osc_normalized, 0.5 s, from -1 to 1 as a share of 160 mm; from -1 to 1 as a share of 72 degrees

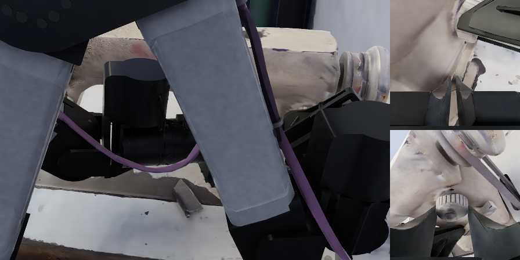R 250 -507 132, 100 -3 -1, -3 -70 -71, 45. L 257 -457 71, 41 -90 -13, -91 -41 0, 7. Camera -191 -429 421, 82 12 -57, 14 -99 1

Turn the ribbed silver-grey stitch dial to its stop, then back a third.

[-0.002, -0.001, 0.002, 0.480, -0.004, -0.007, 0.43, 0.000, 0.000, 0.000, 0.002, -0.001, 0.000, 0.86]
